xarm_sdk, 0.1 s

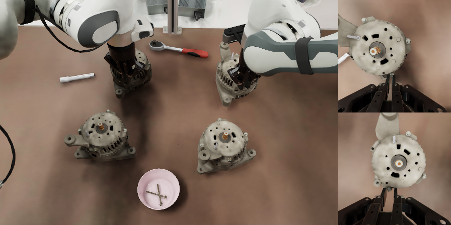R 603 -225 130, 1 0 -100, 34 -94 1, 20. L 628 147 128, 0 0 -100, -39 -92 0, 8. Camera 0 0 911, 53 1 -84, 2 -100 0
right.set_servo_cartesian([603.0, -224.6, 129.9, 179.7, -0.2, 19.7])
right.set_gripper_position(191)
left.set_servo_cartesian([628.2, 147.2, 127.6, -179.9, 0.0, -22.9])
left.set_gripper_position(76)

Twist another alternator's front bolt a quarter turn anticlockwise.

right.set_servo_cartesian([601.2, -221.6, 128.6, 180.0, 0.1, 9.7])
right.set_gripper_position(224)
left.set_servo_cartesian([628.2, 147.2, 127.6, -179.9, -0.1, -18.0])
left.set_gripper_position(0)
